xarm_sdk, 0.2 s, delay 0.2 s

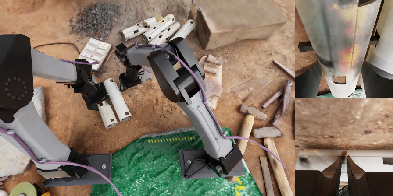R 351 109 38, -12 21 -97, -92 -40 2, 8. L 264 206 35, 0 -14 -99, 40 -91 13, 60. Camera 52 1 661, 36 -3 -93, -5 -100 1
right.set_servo_cartesian([350.7, 109.0, 38.0, 178.6, 14.1, -66.6])
right.set_gripper_position(83)
left.set_servo_cartesian([264.1, 205.7, 34.9, 172.8, 3.3, 23.6])
left.set_gripper_position(582)

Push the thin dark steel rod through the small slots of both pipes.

right.set_servo_cartesian([350.2, 112.3, 37.9, 178.5, 14.4, -67.1])
right.set_gripper_position(0)
left.set_servo_cartesian([260.8, 206.2, 32.9, 173.4, 3.6, 23.2])
left.set_gripper_position(184)
